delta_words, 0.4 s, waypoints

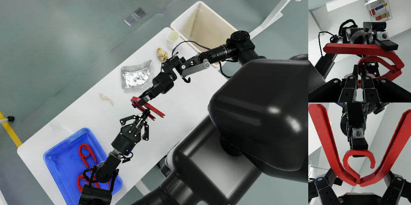R -66 676 173, -72 -16 -68, 34 -93 -15, 86. L -29 694 150, 57 -7 82, -78 -36 52, 7. Camera 1121, 0 96 26, 100 0 0

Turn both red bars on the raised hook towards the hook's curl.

R right 12 down 6 near 8 tipaway 0 close 7 L right 0 close 7
